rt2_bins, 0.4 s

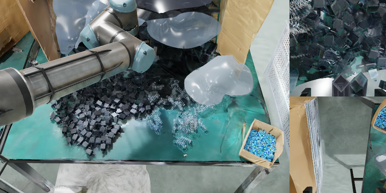R 372 -542 411, 47 -1 -88, 2 100 0, 88. L 701 109 92, 21 0 -98, 0 100 0, 88. Camera -1 -4 842, 56 7 -82, 4 -100 -5

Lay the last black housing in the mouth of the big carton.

0 128 128 128 128 128 128 0 109 119 149 130 122 128 1
